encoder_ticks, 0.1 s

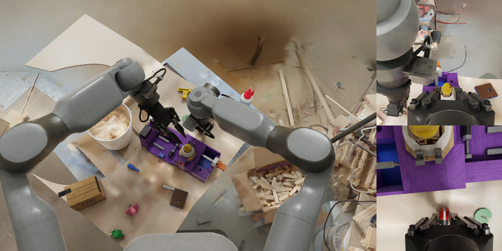R joints 36 63 -85 76 2 1 -69, 587 -121 11, 14 -6 -99, 60 80 4, 20. L joints 136 71 -89 -63 -66 -9 77, 483 -42 171, -40 -57 -72, -82 57 1, 25. Camera 70 -43 1113, 44 -2 -90, -3 -100 1
2452,2764,1081,2917,2072,2060,1262,20,3590,2860,1034,1329,1299,1943,2919,25

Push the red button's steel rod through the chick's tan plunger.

2479,2758,1089,2935,2084,2068,1231,0,3590,2860,1034,1329,1299,1943,2919,25
